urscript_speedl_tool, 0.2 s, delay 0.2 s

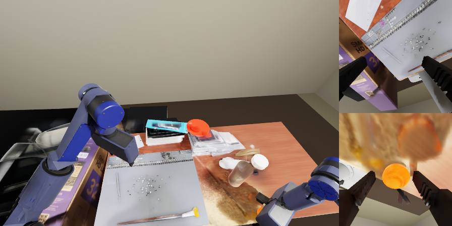R 348 634 109, 0 100 0, 80 0 60, 56. L -168 488 251, 0 100 0, 88 0 -47, 82. Base. Camera 654, 0 72 70, 100 -1 0

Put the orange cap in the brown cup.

speedl(in_tool([-0.002, 0.004, -0.001, 0.01, -0.02, 0.01]), a=5) # right
rq_move(102) # right
speedl(in_tool([0.000, 0.000, 0.000, 0.00, 0.00, 0.00]), a=5) # left
rq_move(0) # left
set_base([0.000, 0.000, 0.00])
